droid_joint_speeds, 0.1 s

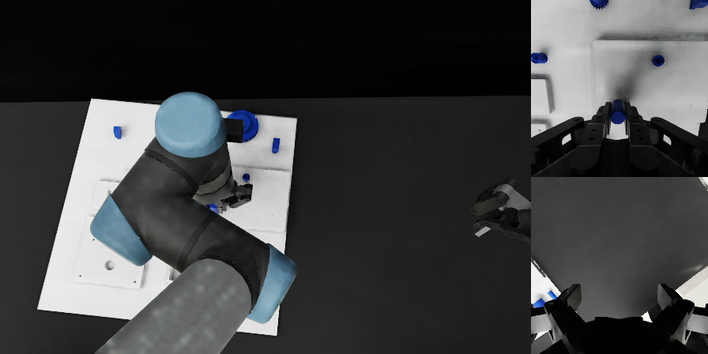R joints -203 -116 115 -90 -91 17, 337 -254 309, 1 -2 -100, -65 -76 1, 85. L joints -213 -75 120 -134 -90 -26, 482 99 53, 0 0 -100, -12 -99 0, 15. Camera 224 19 848, 36 -1 -93, -2 -100 0

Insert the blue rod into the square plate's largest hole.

[0.00, 0.00, 0.00, 0.00, 0.00, 0.00, 0.00, 0.01, -0.02, -0.04, 0.06, 0.00, 0.01, 1.00]
